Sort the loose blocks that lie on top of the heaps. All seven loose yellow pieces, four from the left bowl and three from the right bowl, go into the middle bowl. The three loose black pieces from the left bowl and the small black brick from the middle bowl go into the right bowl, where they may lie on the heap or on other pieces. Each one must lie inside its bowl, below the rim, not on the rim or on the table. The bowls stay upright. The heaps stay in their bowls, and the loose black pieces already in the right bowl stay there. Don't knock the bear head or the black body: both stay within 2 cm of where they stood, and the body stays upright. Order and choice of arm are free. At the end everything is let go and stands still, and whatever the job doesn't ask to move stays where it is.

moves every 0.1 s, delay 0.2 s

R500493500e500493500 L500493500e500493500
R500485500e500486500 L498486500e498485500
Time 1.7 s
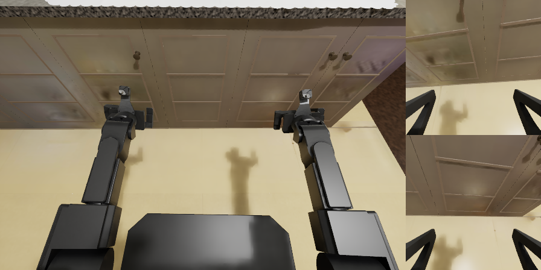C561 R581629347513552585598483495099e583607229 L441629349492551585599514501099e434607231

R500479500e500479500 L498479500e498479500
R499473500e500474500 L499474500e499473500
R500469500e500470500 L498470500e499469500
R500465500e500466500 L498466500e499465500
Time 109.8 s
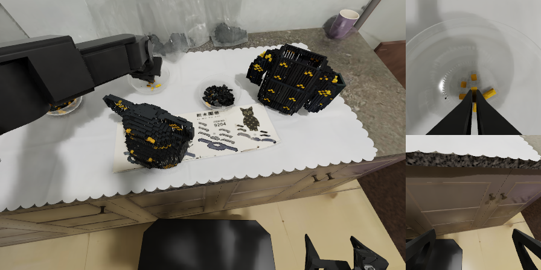C561 R580632252513552585598483495099e578567145 L456626378498596528600504495005e421549304

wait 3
L501491499500500500521
L501484496500500500521
L497471490499500499514
L493456488500500499500
L462457488500497499500
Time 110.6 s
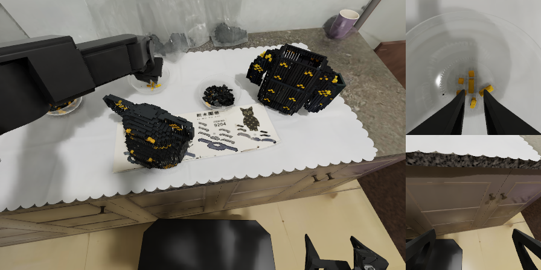C561 R580632252513552585598483495099e578567145 L459624375498597525600503495024e418547303

L444469483498497498500
L428486478496494498500
L424492479496493498500
L426494480495493497500
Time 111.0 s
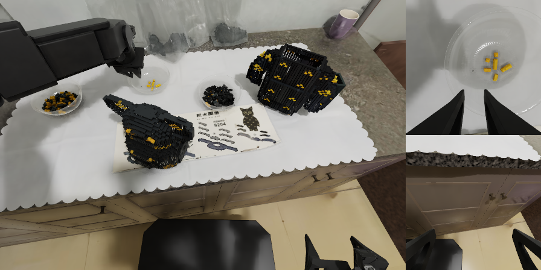C561 R580632252513552585598483495099e578567145 L439613369496597522600504500024e405540297

L425496480494492498500
L423497482495491499500
L423497481496491499500
L435505485497492499500
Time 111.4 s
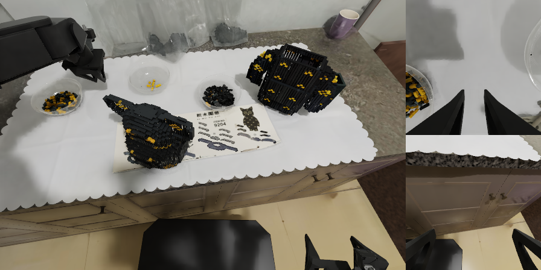C561 R580632252513552585598483495099e578567145 L416612363498599515600501505024e393537288

L446514487498494499500
L468525491498495499500
L483530493497496499500
L494521496498498499500
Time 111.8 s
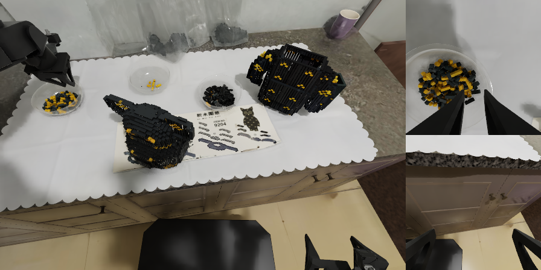C561 R580632252513552585598483495099e578567145 L393614360497599512599501511024e388535282

L502513500
L502506499
L500504497
L500504496
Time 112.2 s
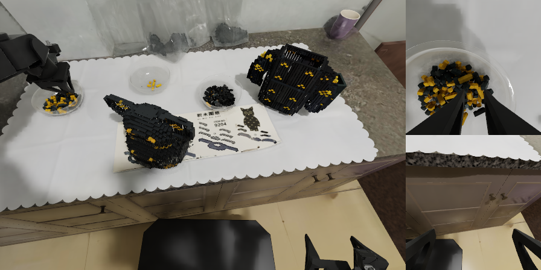C561 R580632252513552585598483495099e578567145 L390620359497599511599501513024e390538283

L500503497
L500503497
L500503497
L500502497
hold
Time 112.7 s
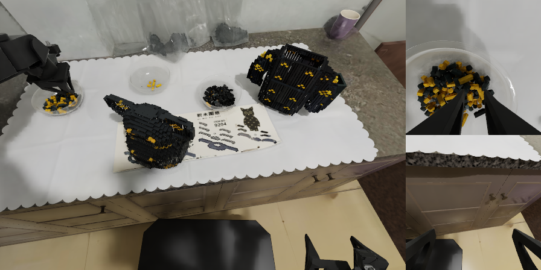C561 R580632252513552585598483495099e578567145 L390621359497599511599501514024e390539283

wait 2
L500502500
L500504500
L499508499
L500510500
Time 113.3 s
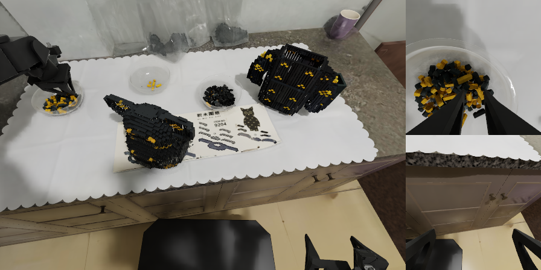C561 R580632252513552585598483495099e578567145 L390622358498599510599501514024e390539283

L502509501
L502506502
L501503502
hold
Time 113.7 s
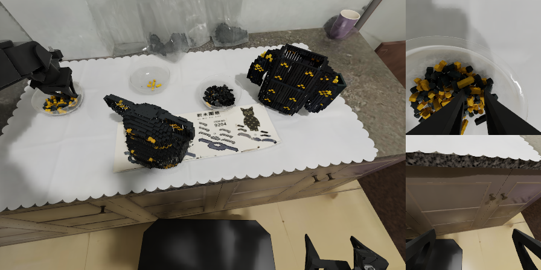C561 R580632252513552585598483495099e578567145 L389625358498599510599501514024e391541284

hold
L502501501
L502501501
hold
hold
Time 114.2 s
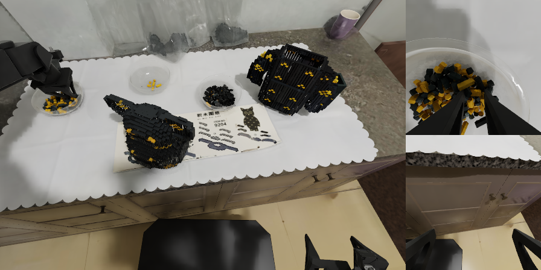C561 R580632252513552585598483495099e578567145 L389625358498599510599501514024e391541284

hold
hold
L500500500500500500485
L500499500500500500485
L500499500500500500492
